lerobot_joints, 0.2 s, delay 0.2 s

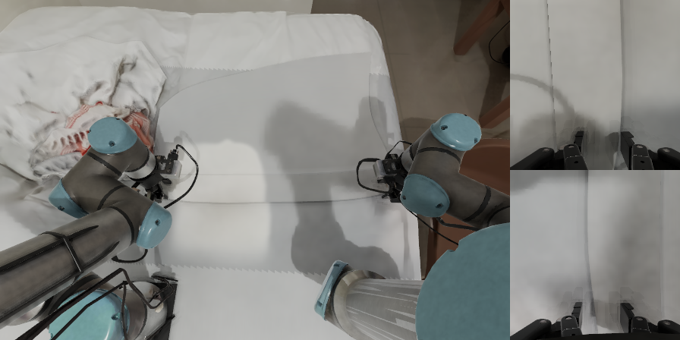R joints 62 -92 141 -139 -90 55, 364 -351 29, 0 0 -100, 99 13 0, 44. L joints 64 -98 146 -138 -90 -115, 329 297 29, 0 0 -100, -100 2 0, 43. Camera 81 1 757, 41 4 -91, 6 -100 -2
{"right_j1.pos": 62.2, "right_j2.pos": -92.0, "right_j3.pos": 141.1, "right_j4.pos": -139.0, "right_j5.pos": -90.3, "right_j6.pos": 55.2, "right_grip.pos": 50, "left_j1.pos": 63.8, "left_j2.pos": -98.3, "left_j3.pos": 146.4, "left_j4.pos": -138.3, "left_j5.pos": -90.2, "left_j6.pos": -114.7, "left_grip.pos": 50}

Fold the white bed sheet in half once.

{"right_j1.pos": 62.2, "right_j2.pos": -91.1, "right_j3.pos": 141.3, "right_j4.pos": -140.2, "right_j5.pos": -90.3, "right_j6.pos": 55.2, "right_grip.pos": 50, "left_j1.pos": 63.7, "left_j2.pos": -97.3, "left_j3.pos": 147.0, "left_j4.pos": -139.7, "left_j5.pos": -90.2, "left_j6.pos": -114.8, "left_grip.pos": 50}
